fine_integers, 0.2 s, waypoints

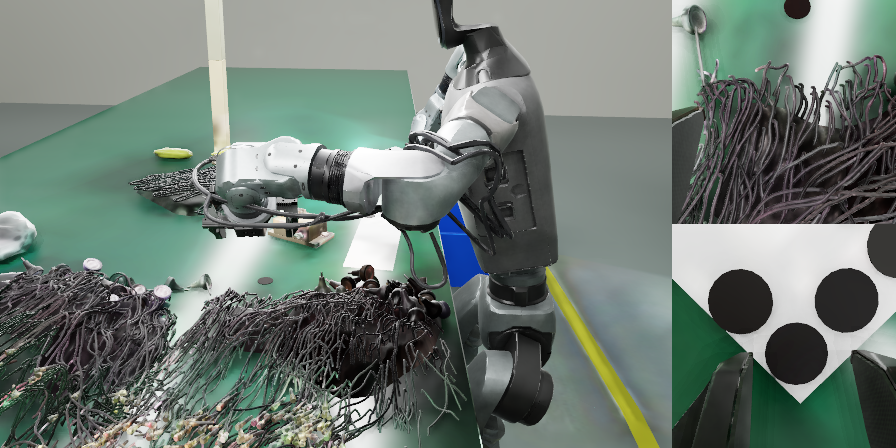R 142 -329 24, 27 28 -92, 72 -69 0, 35. L 287 185 152, 16 -70 -70, -97 -24 1, 82. Camera 32 901 468, 19 -91 -37, -98 -20 0
14236,-32911,2445,-26982,-11455,-5518,3522,28720,18521,15156,19780,-15501,8300,8180

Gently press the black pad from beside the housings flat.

14263,-32573,2457,-26846,-11373,-5665,572,28700,18504,15127,19774,-15495,8289,8180
